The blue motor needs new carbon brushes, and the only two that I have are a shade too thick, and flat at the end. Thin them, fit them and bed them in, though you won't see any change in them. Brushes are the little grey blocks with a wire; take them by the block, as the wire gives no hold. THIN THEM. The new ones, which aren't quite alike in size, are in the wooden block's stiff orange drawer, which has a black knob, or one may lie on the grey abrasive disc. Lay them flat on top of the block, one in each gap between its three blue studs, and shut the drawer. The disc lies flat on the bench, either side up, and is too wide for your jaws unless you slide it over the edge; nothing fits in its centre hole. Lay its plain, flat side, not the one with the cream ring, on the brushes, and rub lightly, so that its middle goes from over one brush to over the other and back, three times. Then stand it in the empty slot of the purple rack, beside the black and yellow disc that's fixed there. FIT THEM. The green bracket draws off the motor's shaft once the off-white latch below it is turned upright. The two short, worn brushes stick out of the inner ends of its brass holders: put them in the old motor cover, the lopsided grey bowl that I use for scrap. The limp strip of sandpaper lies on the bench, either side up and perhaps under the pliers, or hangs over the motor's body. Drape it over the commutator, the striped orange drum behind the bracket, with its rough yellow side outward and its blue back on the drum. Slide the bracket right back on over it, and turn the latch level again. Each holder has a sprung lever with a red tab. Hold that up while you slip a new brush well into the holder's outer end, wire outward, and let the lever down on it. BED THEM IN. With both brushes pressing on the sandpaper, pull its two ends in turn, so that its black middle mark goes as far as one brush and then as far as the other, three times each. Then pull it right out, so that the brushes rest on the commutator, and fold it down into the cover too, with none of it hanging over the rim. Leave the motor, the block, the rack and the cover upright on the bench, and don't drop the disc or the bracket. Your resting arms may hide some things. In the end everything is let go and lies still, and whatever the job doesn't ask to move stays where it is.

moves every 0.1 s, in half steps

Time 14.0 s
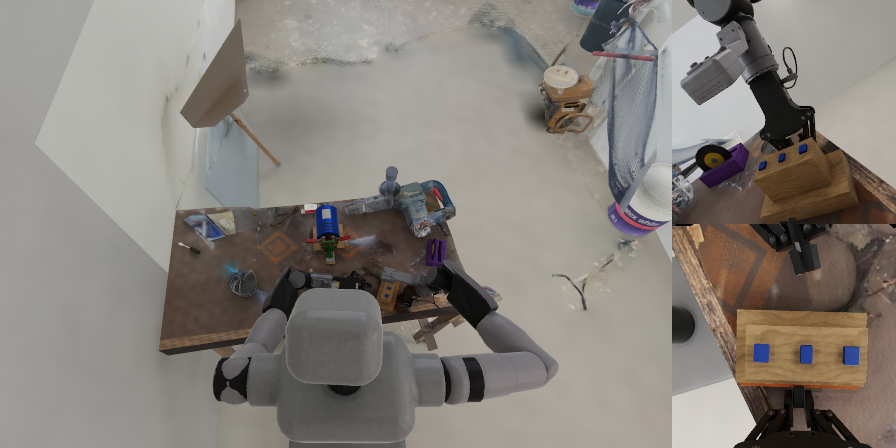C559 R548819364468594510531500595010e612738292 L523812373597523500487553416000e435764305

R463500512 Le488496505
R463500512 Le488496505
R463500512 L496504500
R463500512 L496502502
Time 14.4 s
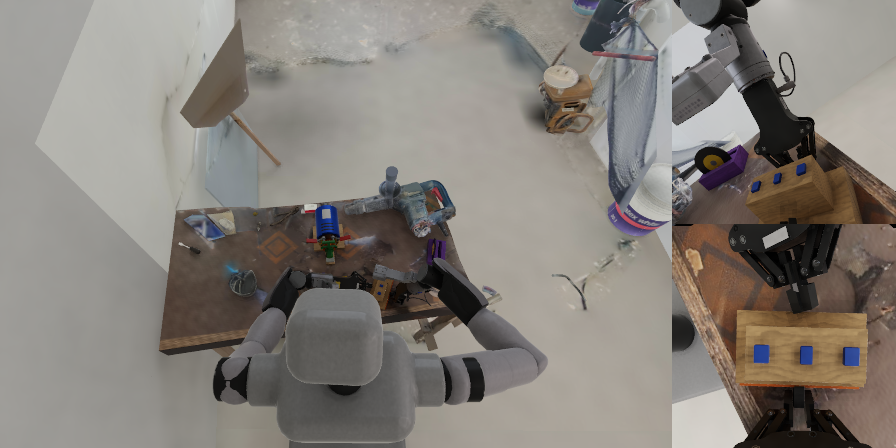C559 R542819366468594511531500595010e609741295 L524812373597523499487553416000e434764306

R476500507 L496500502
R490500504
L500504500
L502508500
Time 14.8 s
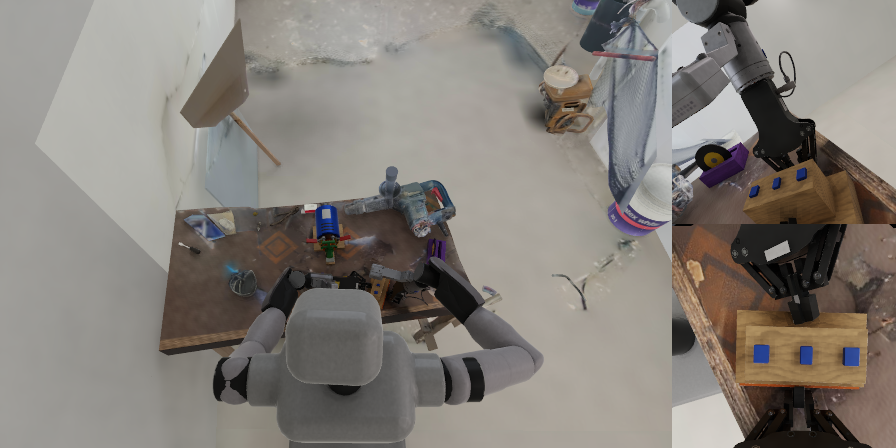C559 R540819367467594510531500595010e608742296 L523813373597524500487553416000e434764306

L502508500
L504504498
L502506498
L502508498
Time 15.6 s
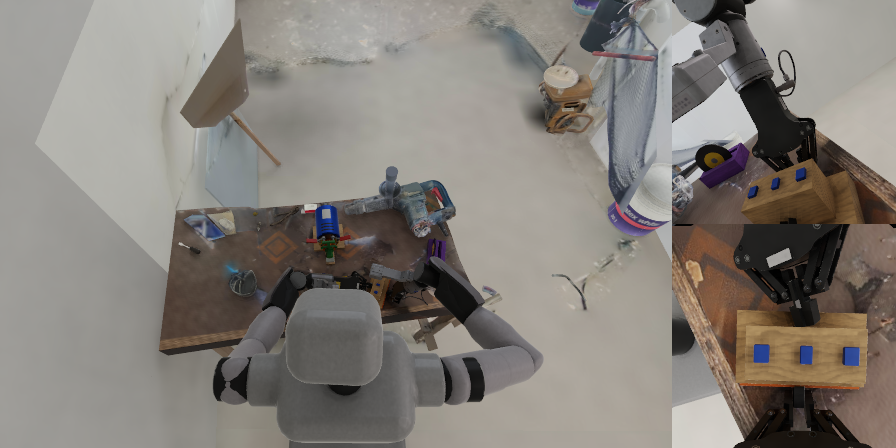C559 R540819367467594510531500595010e608742297 L524813374597523500488553416000e434763307

L498506498
L498506496
L498506496
L498506498
L498506498
L498506498
L498506498
L498506496
L498504498
L498506498
L498508498
L498508498
L498510498
R504500498 L498510498
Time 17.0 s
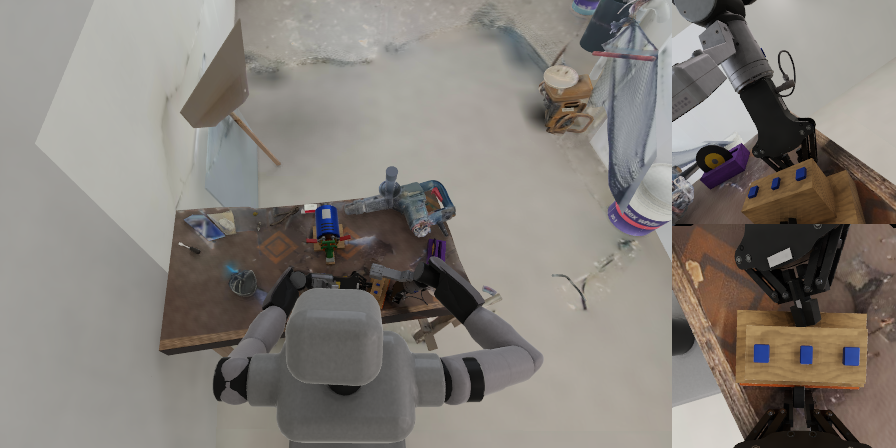C559 R540819367467594510531500595010e608742296 L524813374598522500488554417000e434763308

R510500496 L498508498
R514500495 L496508496
R518500493 L496508496
R512500495 L496508496
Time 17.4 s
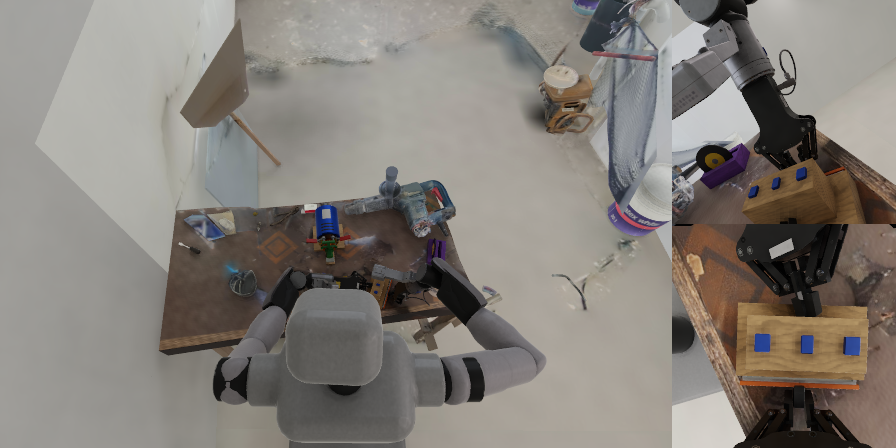C559 R541819366467594511530500595010e609742295 L524813374598522500488554417000e434763308

R506500498 L496508496e492496504
R504500498 L496508496e492496504
R504500498 L496508496
L498508496
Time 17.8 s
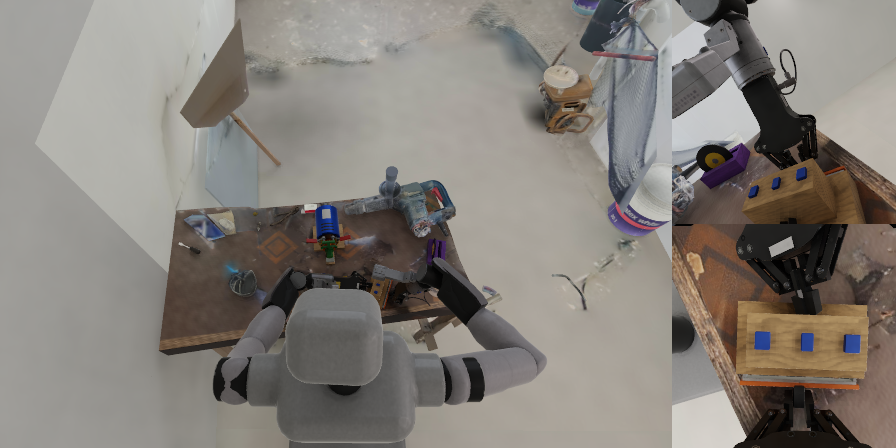C559 R541819366467594511530500595010e609741295 L524813374598522500488554416000e433763308

L498508496
L496508498
L496508498
L496508496
L496508496
L496508498
L496508498
L496508496
R514500495 L496508496
R528500491 L496508498
R535500490 L496508498
R537500488 L496508496
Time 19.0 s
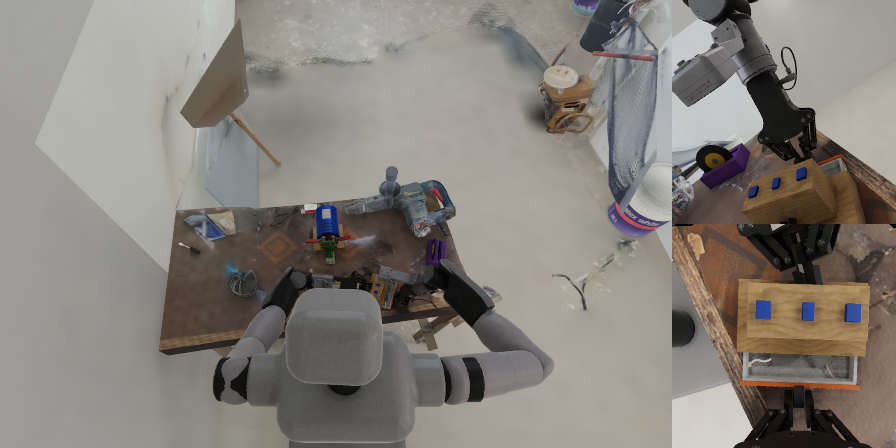C559 R547819364467594510530500595010e612739292 L524813374598522500488554417000e433763308

R537500488 L496508496
R535500490 L496508498
R520500495500500500516 L496508498
R508500498500500500516 L496508496
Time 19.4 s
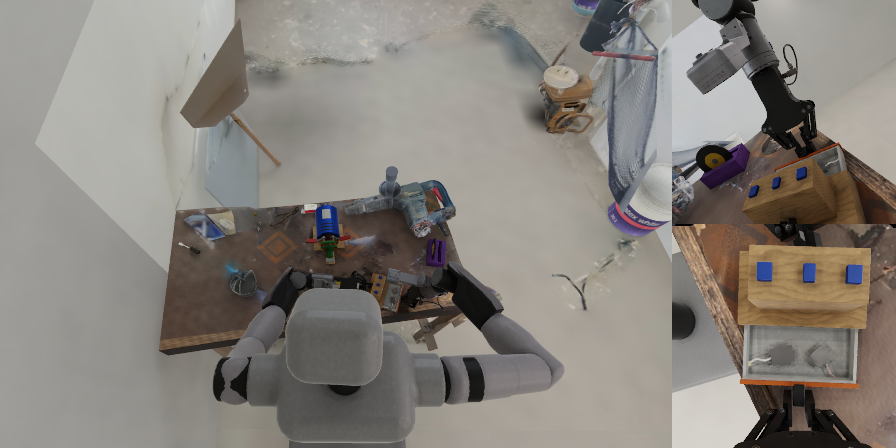C559 R552819362467594510531500595017e614736290 L524813374598522500488554417000e433763308

R502500500500502500512 L496508496
L496508498
L496508498
L496508496
L496508496
L496508498
L496508498
L496508496
L496508496
L496508498
L496508498
L496508496
L496508496
L496508498
L496508498
L496508496
L496508496
L496508498
R502476502498508498500 L496508498
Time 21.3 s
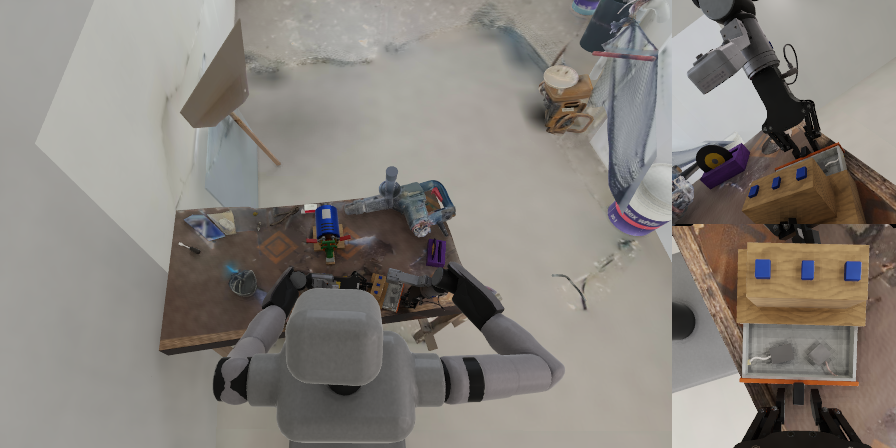C559 R553818362468594510533501595024e614736290 L524813374598522500488554417000e433763308

R504452504496516496500 L496508496
R485456523493538488500 L496508496
R466474536489558481500 L496508498
R444478547494558492500 L496508498
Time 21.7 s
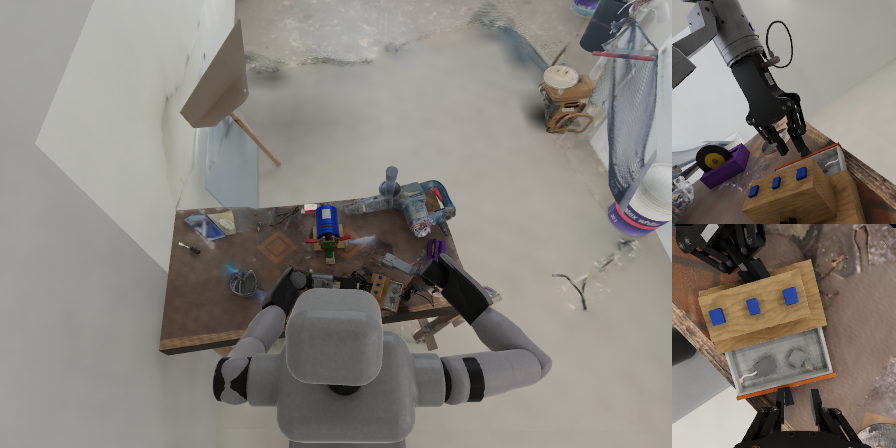C559 R548811366477597513559503581024e611739295 L524813374598522500488554417000e433763308

R461488524492534490500 L496508496
R485490529487552475500e494402638 L496508496
R503510524483554471500e482426619 L496500498
R513530519483550471500e473446603 L496492498
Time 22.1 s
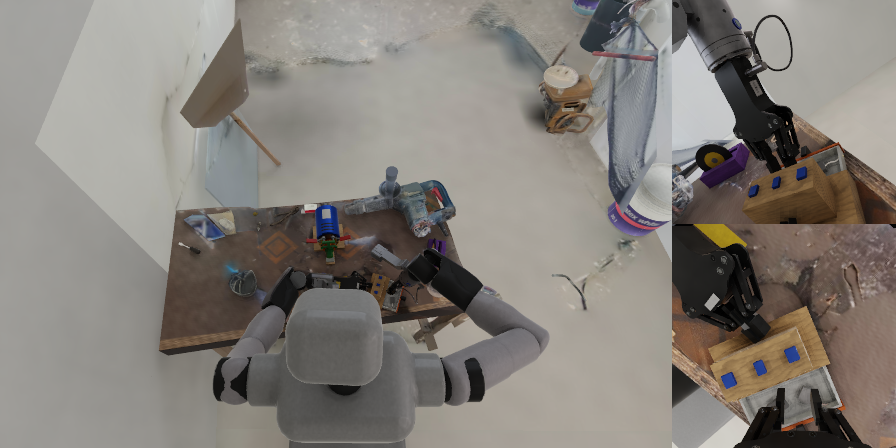C559 R540811370479597514570505571024e610733307 L524813374597523500487553416000e433763308

R524528511485540471500e476458581 L498494496
R528520505489526475500e483468557 L500494498
R524508505495514484500e491480532 L502496500
R510500508 L502496500
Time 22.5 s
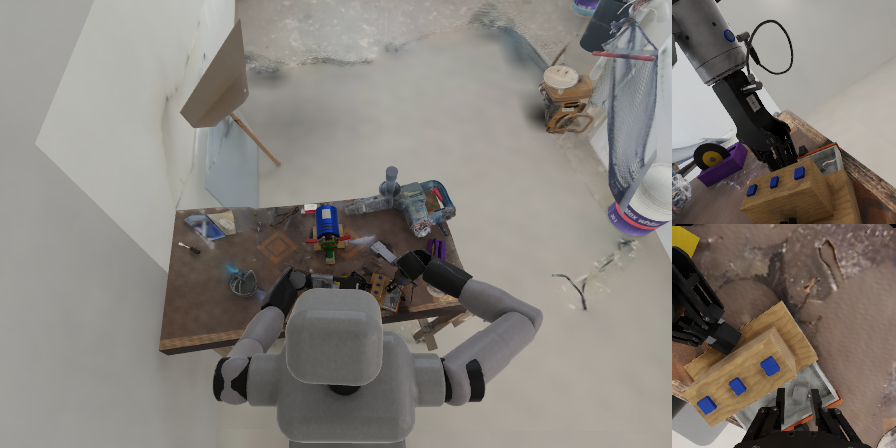C559 R542814371491599511580500560024e607728316 L523813373597524500487553416000e432763307

R504500504 L502494500
L502494500
L502496500
L502496502
L502494502
L502494500
L502496500
L502496502
L502494502
R502504498 L502494500
R504506496 L502496500
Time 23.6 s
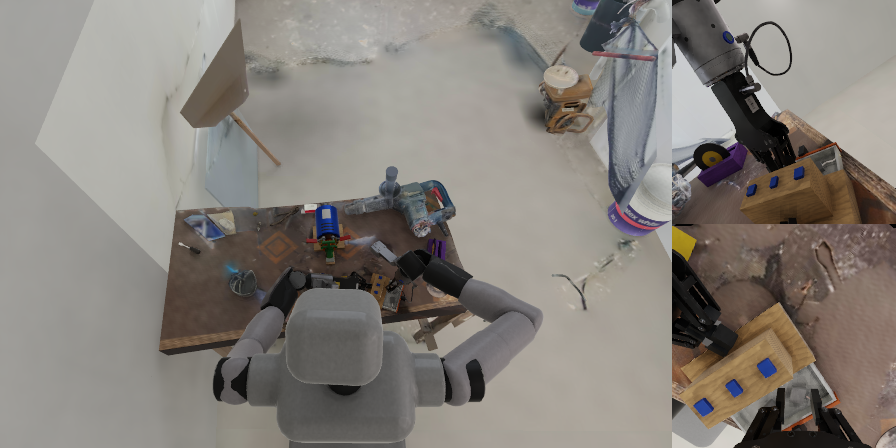C559 R543814371492599511580500560024e607728317 L523813373597524500487553416000e432763307

R504512496 L502496502
R502514498e503476514 L502494502
R500516498e501472518 L502494500
R506510504 L502496500
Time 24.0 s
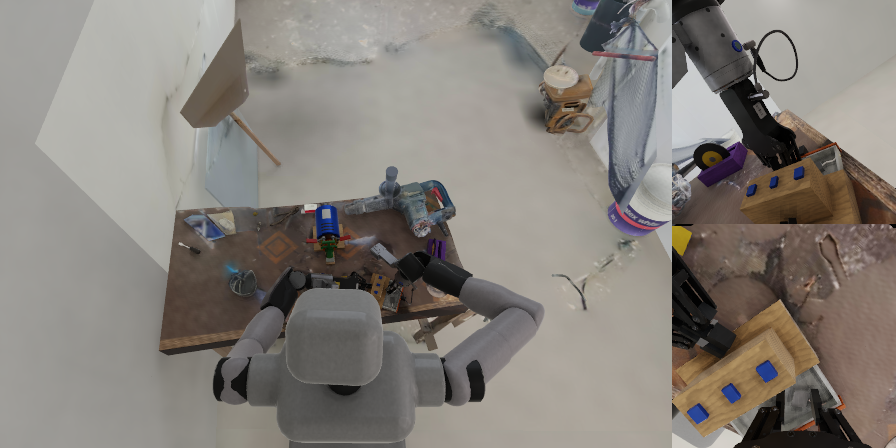C559 R543817371491599511580501560024e607725318 L523813373597524500487553416000e432763307

R502512504 L502496502
R498514502 L502494502
R498510498500500502495e498488510 L502494500
R498504498500500502495e500486508 L502496500
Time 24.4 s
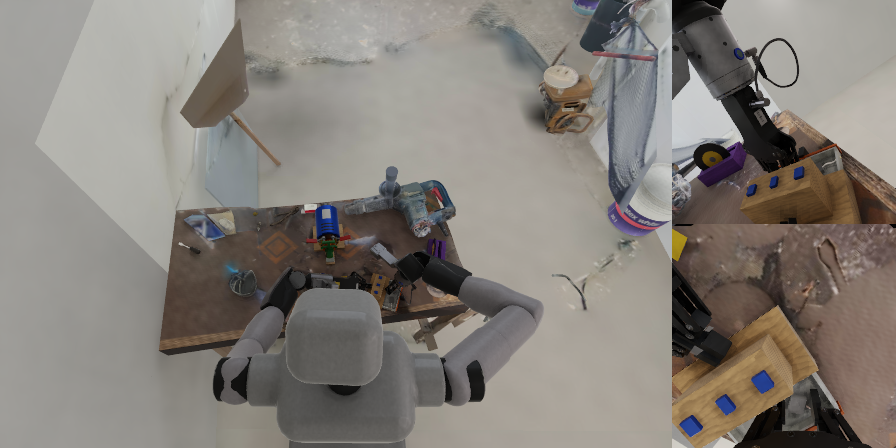C559 R542818372490599511580501560021e607724319 L523813373597524500487553416000e432763307

R504502496498500498494 L502496502
R504502496498500498494 L502494502
R502502498500500498494 L502494500
R502502498500500500494 L502496500
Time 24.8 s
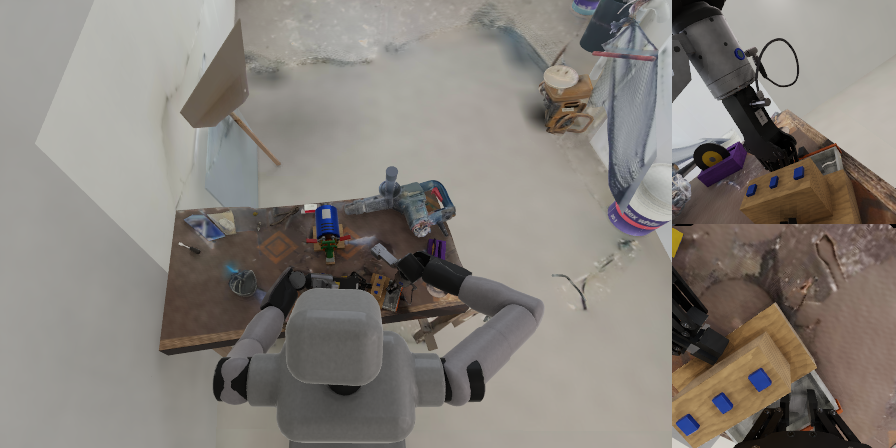C559 R543819372491599511580500560016e607723320 L523813373597524500487553416000e432763307

R500502498500500500495 L502496502
R500502498500500500495 L502494502
R500502498498500500507 L502494502
L502496500
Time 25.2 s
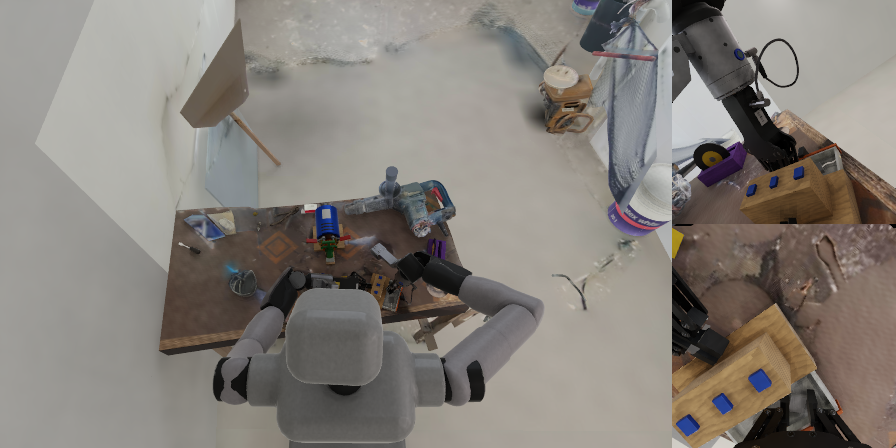C559 R543819372491599511580501560016e607723320 L523813373597524500487553416000e432763307

L502496500
L502494502
L502494502
L502494502
L502494502
L502494500
L502496500
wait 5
R502486498
R502470496
R500450502502490500500
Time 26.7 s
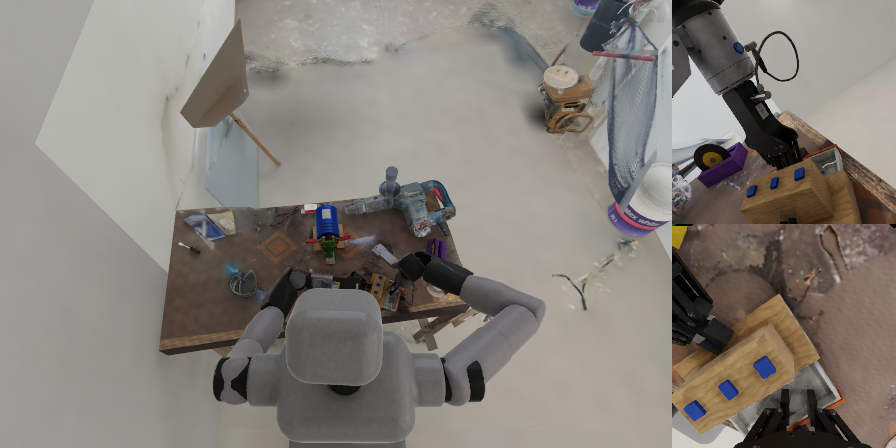C559 R544817370492599509580502560016e607723319 L523813373597524500487553416000e432763307

R498438508504480500500e514452507
R494444510504454502500e509438516
R495452512506432500500
R496456508502422500500
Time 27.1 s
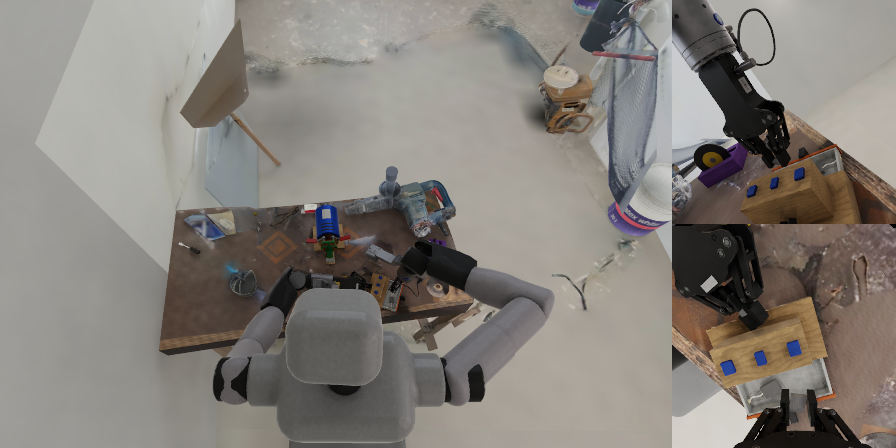C559 R542808370488599506556502583016e609712322 L523813373597524500487553416000e432763307

R496456506502418500500e489410532
R496456506502412498500e482412533
R496460508504416496500
R490468510504424498500
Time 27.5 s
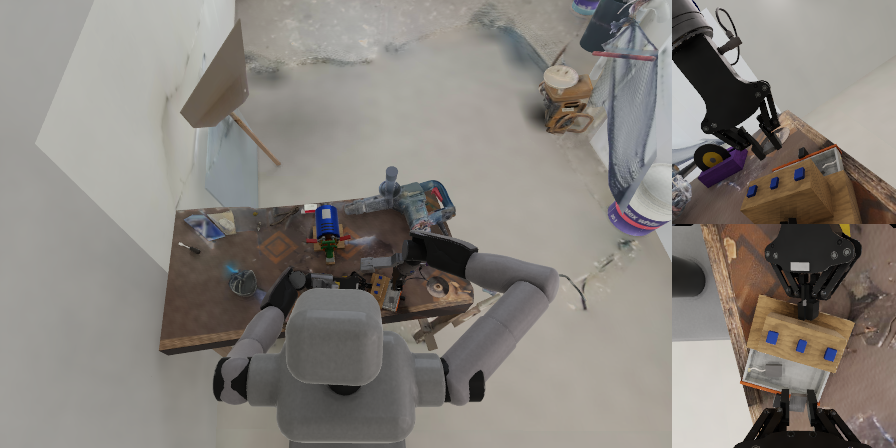C559 R540801369486599498499502600016e606698328 L523813373597524500487553416000e432763307

R482474503502426500500
R478480501502426500500
R472484499504426500500
R468490497502426500500
